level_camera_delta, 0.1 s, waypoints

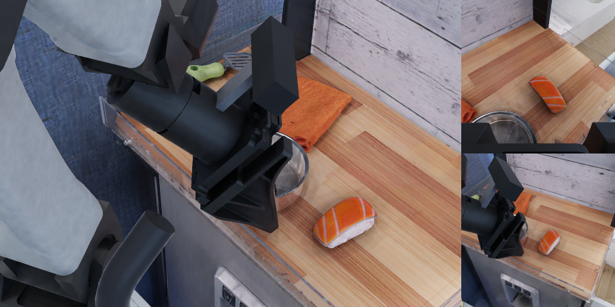R 33 553 478, 76 65 -3, 0 -4 -100, 38. Camera 571, 0 71 71, 100 0 0

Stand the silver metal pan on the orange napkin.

R501499505503500500499
